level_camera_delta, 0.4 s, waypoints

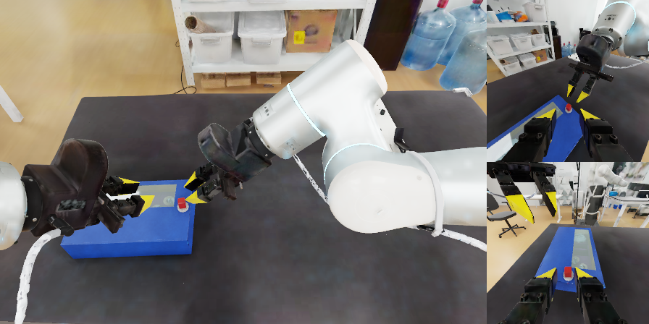R -103 488 357, -76 63 -15, -17 2 98, 27. L -177 422 304, 50 67 55, 74 0 -67, 36. Camera 595, -1 75 67, 100 1 0

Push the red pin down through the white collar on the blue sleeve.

R552442513501501500501 L500500500500500500501
